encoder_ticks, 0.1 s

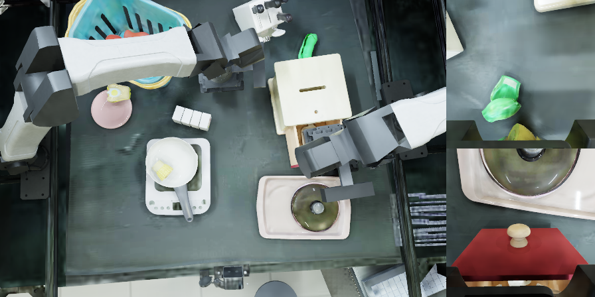R joints 12 88 55 -58 0 -77, -22 -219 66, 0 0 -100, -4 100 0, 45. L joints 18 137 114 -55 -11 19, 162 19 23, 24 -14 -96, -97 4 -25, 36. Camera -114 4 721, 13 -1 -99, -11 -99 -1
2190,3046,2679,1391,2051,1173,45,2251,3608,3342,1419,1920,2260,36

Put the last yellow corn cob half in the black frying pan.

2203,3016,2811,1228,2052,1187,46,2249,3591,3373,1374,1926,2257,0
